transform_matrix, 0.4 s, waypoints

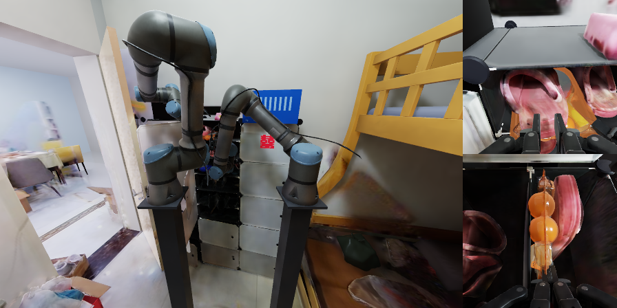R 526 131 174, 90 43 7, -6 -3 100, 2. L 489 247 267, 90 -21 -39, -23 -97 -1, 19. Camera -562 6 387, 95 0 -30, 0 -100 0
right matrix: -0.435 -0.060 0.899 0.526 0.901 -0.029 0.434 0.131 0.001 0.998 0.067 0.174; gripper: 0.002
left matrix: 0.376 -0.235 0.897 0.489 -0.099 -0.972 -0.213 0.247 0.922 -0.008 -0.388 0.267; gripper: 0.019

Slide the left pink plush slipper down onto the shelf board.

right matrix: -0.435 -0.059 0.899 0.526 0.901 -0.028 0.434 0.131 0.000 0.998 0.065 0.174; gripper: 0.000
left matrix: 0.321 -0.219 0.921 0.506 -0.074 -0.976 -0.206 0.234 0.944 -0.002 -0.330 0.254; gripper: 0.038
